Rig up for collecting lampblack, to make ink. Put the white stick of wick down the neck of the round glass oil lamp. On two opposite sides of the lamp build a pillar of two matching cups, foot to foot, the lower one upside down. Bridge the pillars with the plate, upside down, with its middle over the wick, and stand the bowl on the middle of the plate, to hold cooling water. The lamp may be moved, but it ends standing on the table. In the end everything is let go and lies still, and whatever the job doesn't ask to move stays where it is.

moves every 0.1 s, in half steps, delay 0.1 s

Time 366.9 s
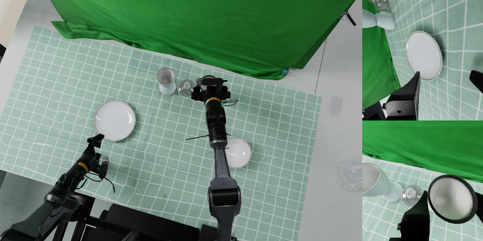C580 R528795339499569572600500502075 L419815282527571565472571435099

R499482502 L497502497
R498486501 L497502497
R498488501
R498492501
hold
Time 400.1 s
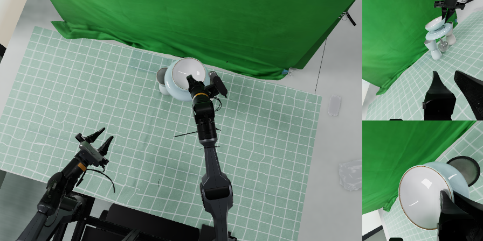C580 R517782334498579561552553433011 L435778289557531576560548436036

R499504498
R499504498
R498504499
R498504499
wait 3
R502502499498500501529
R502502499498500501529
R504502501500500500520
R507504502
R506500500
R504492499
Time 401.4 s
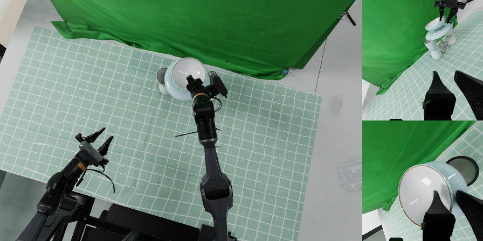C580 R517782334498579561552553433038 L435778289557531576560548436036

R501472487
R500452477
R502424456
R504404436
R507424423
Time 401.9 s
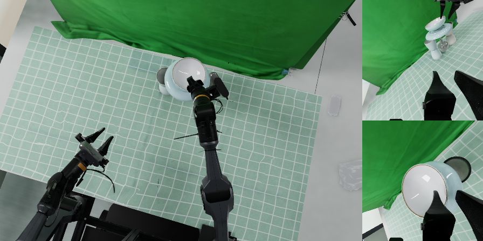C580 R517777331498580560552552433038 L435778289557531576560548436036

R511452416
R510484428
R510498441
R508500462
R507498479
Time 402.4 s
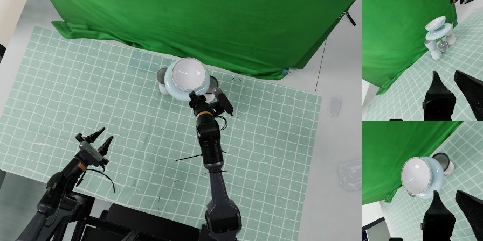C580 R518766313498580560553552433038 L435778289557531576560548436036

R504496493
R504496499
R503496503
R503496503
R503496503
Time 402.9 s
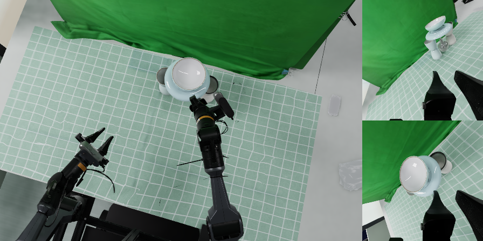C580 R519766311497580560553552433038 L435778289557531576560548436036

R503496503
R502496501
hold
hold
hold
hold
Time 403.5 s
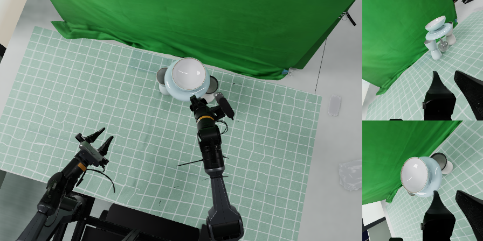C580 R519766311498579561552553433038 L435778289557531576560548436036

hold
hold
hold
hold
hold
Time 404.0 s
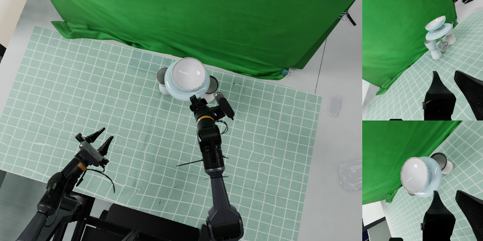C580 R519766311498579561552553433038 L435778289557531576560548436036

hold
hold
hold
hold
hold
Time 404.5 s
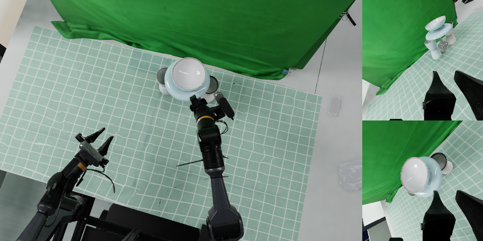C580 R519766311498579561552553433038 L435778289557531576560548436036

done
